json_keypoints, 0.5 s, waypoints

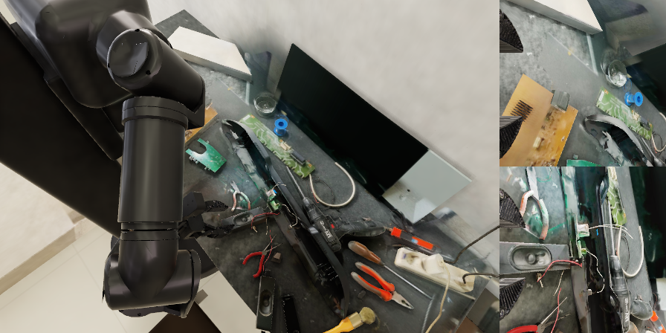R 19 -310 77, 72 -26 -64, -35 -94 -1, 54. L 212 259 173, 36 -61 -71, -86 -51 0, 68. Camera -115 -567 957, 30 35 -89, 75 -66 0
{"right": {"points": [-67.2, -278.3, 154.4, 31.9, -275.4, 77.4, 5.9, -344.6, 76.8]}, "left": {"points": [168.9, 332.1, 257.7, 174.0, 236.7, 172.6, 250.1, 281.7, 172.6]}}

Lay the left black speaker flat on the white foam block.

{"right": {"points": [-77.5, -282.2, 129.3, 23.7, -273.5, 52.3, -6.5, -354.1, 51.6]}, "left": {"points": [169.2, 331.8, 258.0, 174.7, 236.8, 172.7, 249.9, 281.5, 172.7]}}
